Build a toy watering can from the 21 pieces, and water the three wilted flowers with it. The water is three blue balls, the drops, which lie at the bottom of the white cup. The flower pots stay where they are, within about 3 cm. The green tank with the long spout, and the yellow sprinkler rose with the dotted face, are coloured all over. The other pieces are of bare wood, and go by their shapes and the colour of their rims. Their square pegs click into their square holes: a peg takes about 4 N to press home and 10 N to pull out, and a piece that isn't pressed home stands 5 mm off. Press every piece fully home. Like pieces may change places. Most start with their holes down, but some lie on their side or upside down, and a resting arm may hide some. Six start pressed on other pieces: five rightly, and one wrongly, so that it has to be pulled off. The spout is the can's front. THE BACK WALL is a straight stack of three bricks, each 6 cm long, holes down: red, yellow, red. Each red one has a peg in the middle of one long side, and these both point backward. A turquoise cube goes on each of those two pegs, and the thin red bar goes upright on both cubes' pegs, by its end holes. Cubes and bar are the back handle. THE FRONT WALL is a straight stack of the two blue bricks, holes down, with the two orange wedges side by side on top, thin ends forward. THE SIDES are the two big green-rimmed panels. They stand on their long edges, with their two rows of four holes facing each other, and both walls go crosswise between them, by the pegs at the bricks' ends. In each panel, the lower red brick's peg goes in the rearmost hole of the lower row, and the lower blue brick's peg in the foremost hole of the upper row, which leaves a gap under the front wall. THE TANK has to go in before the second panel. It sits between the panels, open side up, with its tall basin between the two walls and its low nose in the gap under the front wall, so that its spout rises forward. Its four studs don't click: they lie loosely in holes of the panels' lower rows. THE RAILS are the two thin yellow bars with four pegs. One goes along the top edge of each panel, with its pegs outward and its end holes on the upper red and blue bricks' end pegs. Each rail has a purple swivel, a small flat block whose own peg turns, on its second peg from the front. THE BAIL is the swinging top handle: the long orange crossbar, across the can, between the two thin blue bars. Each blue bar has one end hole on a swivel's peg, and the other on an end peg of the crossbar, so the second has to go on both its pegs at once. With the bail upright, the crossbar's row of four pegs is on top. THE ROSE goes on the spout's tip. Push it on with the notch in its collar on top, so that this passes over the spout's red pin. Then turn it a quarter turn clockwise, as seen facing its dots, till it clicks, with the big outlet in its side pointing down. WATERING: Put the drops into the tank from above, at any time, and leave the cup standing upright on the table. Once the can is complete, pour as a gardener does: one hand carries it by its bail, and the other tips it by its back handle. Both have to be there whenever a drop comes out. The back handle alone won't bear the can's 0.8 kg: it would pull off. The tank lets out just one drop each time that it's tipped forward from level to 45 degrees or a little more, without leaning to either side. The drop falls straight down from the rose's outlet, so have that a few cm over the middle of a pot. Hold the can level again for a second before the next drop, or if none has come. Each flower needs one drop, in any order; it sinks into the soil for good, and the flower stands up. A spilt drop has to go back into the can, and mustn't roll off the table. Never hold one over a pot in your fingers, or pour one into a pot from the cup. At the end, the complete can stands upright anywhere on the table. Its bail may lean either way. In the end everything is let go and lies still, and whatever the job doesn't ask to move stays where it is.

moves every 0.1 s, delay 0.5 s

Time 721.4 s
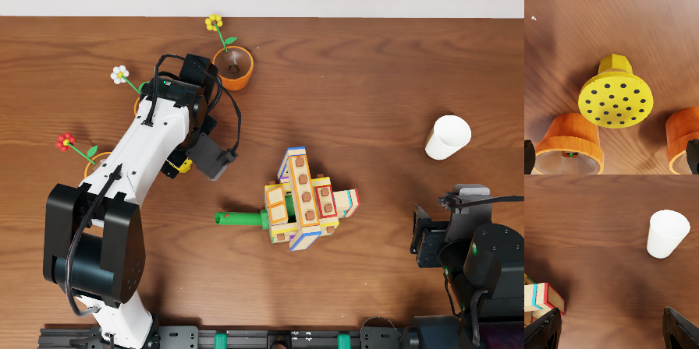C570 R569674297500559581600500501061 L456701333479597513441498419090

hold
L500501501
L500503501
L498508501
L496514500
L494521497499499500500
L492526495
L491526495497499501500
L492525495497500501500
L492522495497500501500
L493519495497501501500
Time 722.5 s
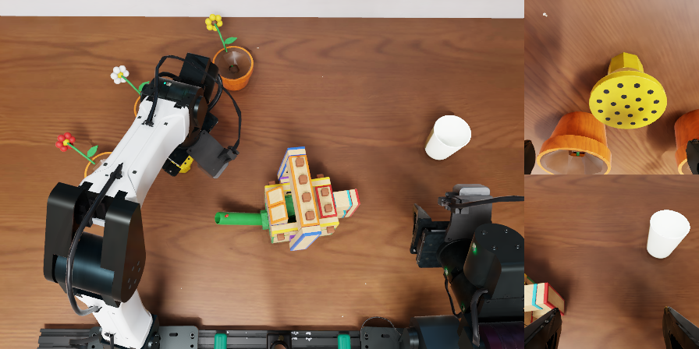C570 R569674297500559581600500501061 L457702335480597517442502419090

L494515495497501501500
L495513494497501501500
L495511494497501501500
L496509494498501501500
L496508494
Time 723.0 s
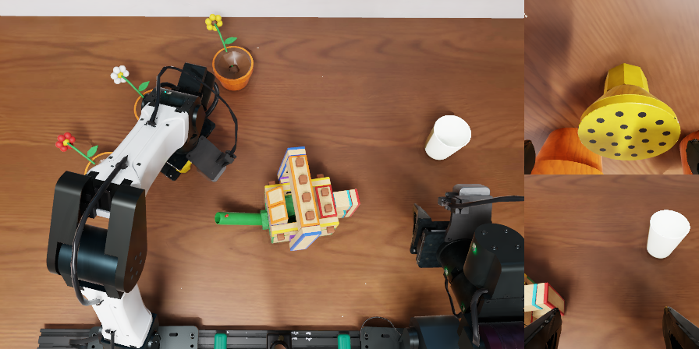C570 R569674297500559581600500501061 L455711336480597516443502418090

L496507493498502501500
L496506494497502501500
L496505494497501501500
L496505494
L497504495
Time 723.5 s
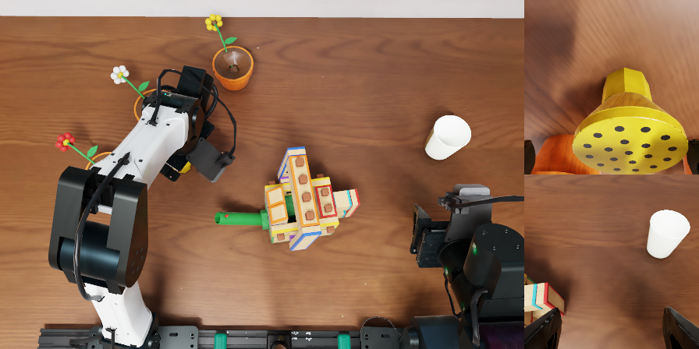C570 R569674297500559581600500501061 L454713336480597516444502417090

L497504495
L497504495
L497504495
L497504495
L497504495
L497504495
L497504495
L497503495
L498503496
L499501498
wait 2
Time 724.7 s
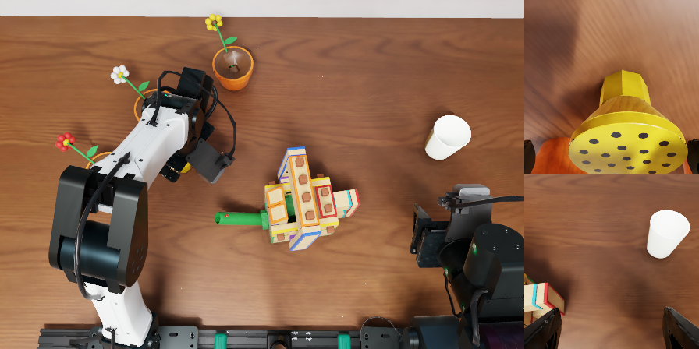C570 R569674297500559581600500501061 L454714336480597515443501418090

L500501499
L499502498
L499502497
L499502497499501501500
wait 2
L500499501
L500498502501500500500
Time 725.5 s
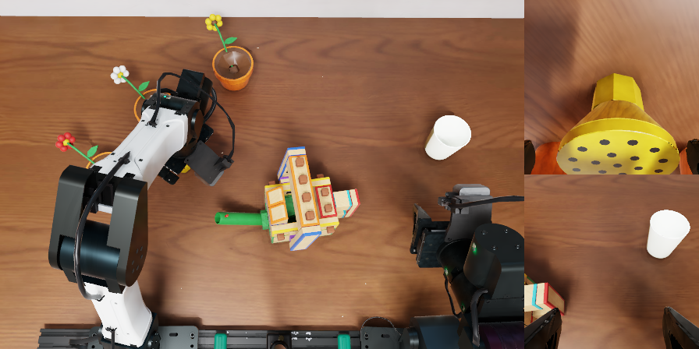C570 R569674297500559581600500501061 L453715335479597514443499418090

L500498502
L500498502
L500498502
L500498502
L500498502
L500498502
L500498502
L500498502
L500498502
L500498502
L500498502
L500498502
L500498502
L500498502
L500498502
L500498502
L501498502
L501498502
L501498502
L501498502
L500498502
L500498502
L501498502
L501498502
L500498502
L501498502501500500460
L500498502501500500460
L500498502501500500460
L500498501501500500460
L501498501501500500460
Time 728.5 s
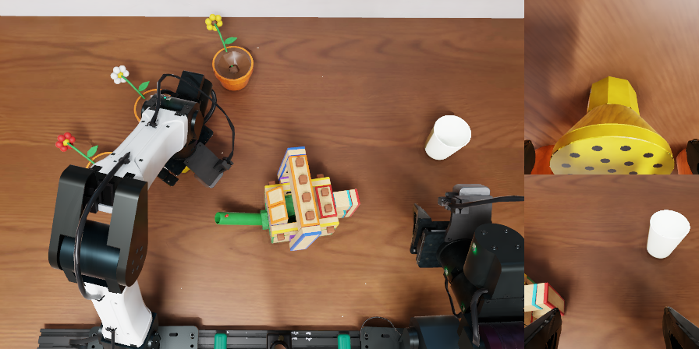C570 R569674297500559581600500501061 L453715334479597513442499418090

L501498501501500500460
L500498501
L500498501
L500498501
L501498501
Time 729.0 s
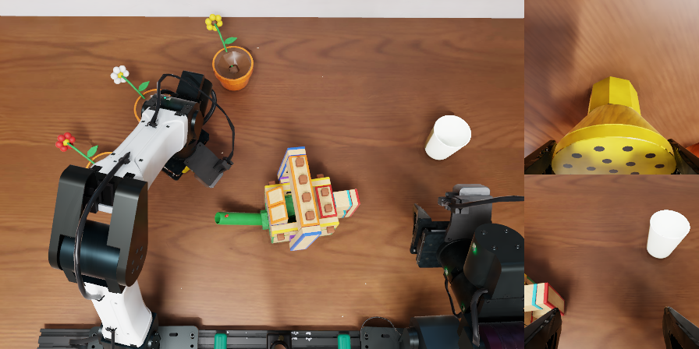C570 R569674297500559581600500501061 L453715334479597513442499418062

L500498501
L500498501
L501498501
L501498501
L501498501
L500498501
L501498501
L501498501
L501498501
L501498501
L501498501
L501498501
L501498501
L501498501
hold
L501498501
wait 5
R497499502499497498500 L501490506503500499490
R495498503499495496500 L502481511505499498490
R486495507498488490500 L502476509504496497490
R478490510499481485500 L500475503503493496490
R466483514500471477500 L497478492500485492490
R459480517501465472500 L495481486498478489490
R448480517503459467500 L495483482496468485490
R442481515505456464500 L497485479496460482490
R437483510508454463500 L499491471493452480490
R434483507511454464500 L500495464490447479490
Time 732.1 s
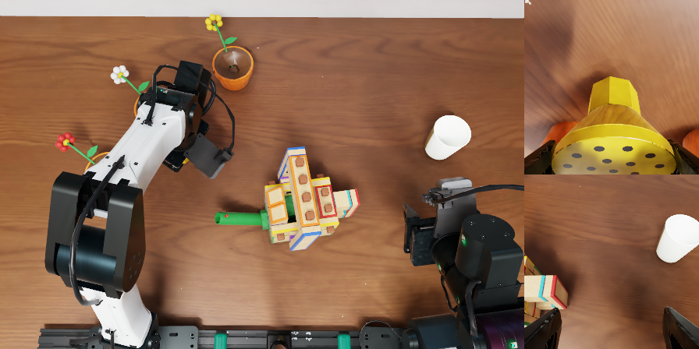C570 R564674299494562578598491515061 L454708337481597517445504417061

R431486500513454465500 L503496463487444480490
R430488495515454466500 L506496463485443480490
R430490487516456469500 L509495464482443481490
R430492483517457470500 L511493465481442482490
R435500479517461474500 L512490467479442483490
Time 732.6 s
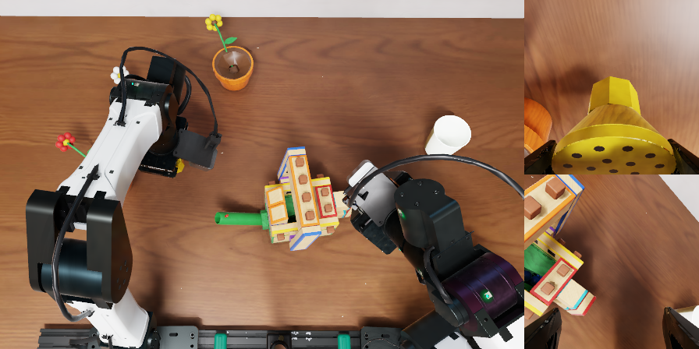C570 R536669305474568568556453568061 L451702326495600504492503400061

R439505478517464477500 L513489468478442484490
R452519480515472481500 L514489471476443484490
R461530484513478485500 L516489472474443484490
R479544489509486489500 L516492475472443484490
R493560491505491489500 L517494477470444484490
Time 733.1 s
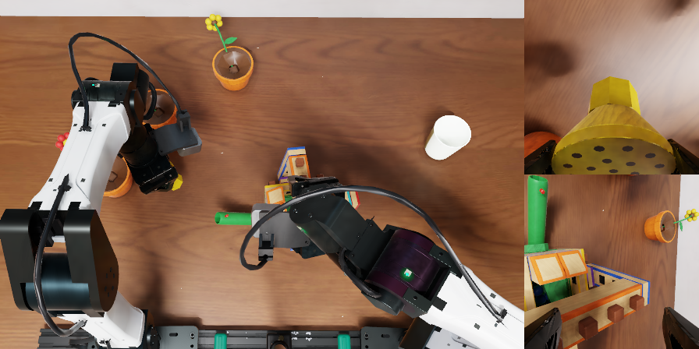C570 R508668300463571560492433574061 L451698316515598491551484416061

R503557493502495491500 L516497479468445484490
R506548494501497493500 L517499481467446484490
R506532494500498496500 L516499483465447484490
R504522495500498496500 L516499485463447483490
R502514495500499497500 L515498488462449482490
